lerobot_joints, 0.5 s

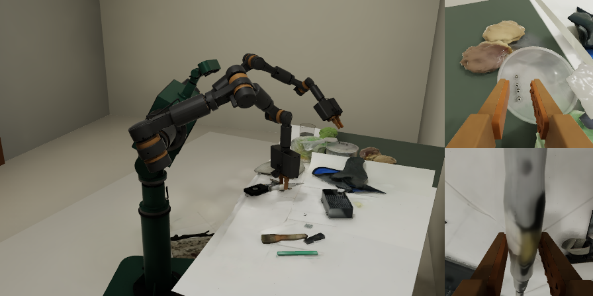R joints 52 98 127 73 139 -51 17, 567 -135 75, 1 0 -100, -57 82 0, 22. L joints -67 70 105 -62 -54 -55 -85, 861 429 157, 55 -47 -69, -65 -76 0, 16. Base. Head -14 62. Camera 482 -1760 820, -9 93 -34, 100 10 0
{"right_j1.pos": 51.8, "right_j2.pos": 98.2, "right_j3.pos": 127.0, "right_j4.pos": 72.9, "right_j5.pos": 139.1, "right_j6.pos": -51.5, "right_j7.pos": 16.9, "right_grip.pos": 30, "left_j1.pos": -66.7, "left_j2.pos": 70.0, "left_j3.pos": 105.1, "left_j4.pos": -62.4, "left_j5.pos": -53.6, "left_j6.pos": -54.5, "left_j7.pos": -84.8, "left_grip.pos": 23, "forward.pos": 0.0, "left.pos": 0.0, "turn_left.pos": 0.0, "pan.pos": -14.1, "tilt.pos": 61.9}

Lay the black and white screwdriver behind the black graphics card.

{"right_j1.pos": 44.4, "right_j2.pos": 102.1, "right_j3.pos": 126.5, "right_j4.pos": 67.2, "right_j5.pos": 137.1, "right_j6.pos": -49.9, "right_j7.pos": 16.9, "right_grip.pos": 21, "left_j1.pos": -66.7, "left_j2.pos": 70.0, "left_j3.pos": 105.1, "left_j4.pos": -62.4, "left_j5.pos": -53.6, "left_j6.pos": -54.5, "left_j7.pos": -84.8, "left_grip.pos": 22, "forward.pos": 0.0, "left.pos": 0.0, "turn_left.pos": 0.1, "pan.pos": -14.0, "tilt.pos": 62.0}
